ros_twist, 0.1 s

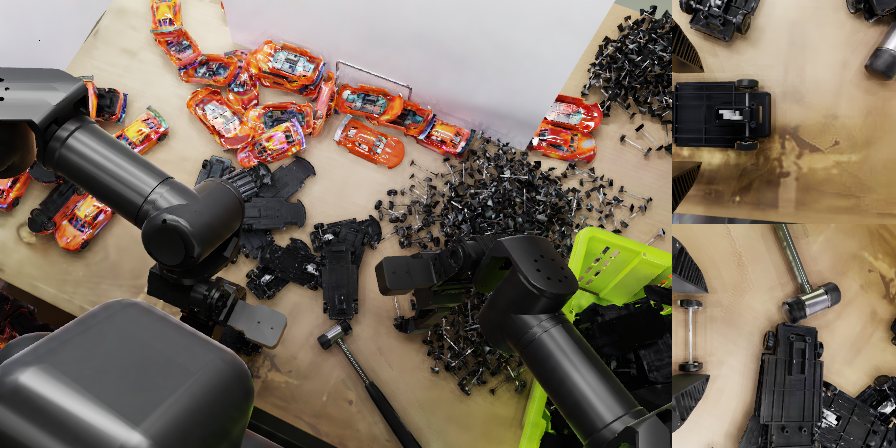R 362 -138 17, -25 34 -91, 81 59 0, 66. L 206 97 19, -1 -5 -100, -100 -4 1, 72. Camera 107 -149 1014, 32 15 -94, 43 -90 0

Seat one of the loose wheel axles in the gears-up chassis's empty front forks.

right_twist: {linear: {x: 0.002, y: 0.003, z: 0.005}, angular: {x: 0.00, y: 0.00, z: 0.00}}
right_gripper: {position: 0.045}
left_twist: {linear: {x: 0.000, y: -0.005, z: 0.109}, angular: {x: 0.00, y: 0.00, z: 0.00}}
left_gripper: {position: 0.072}
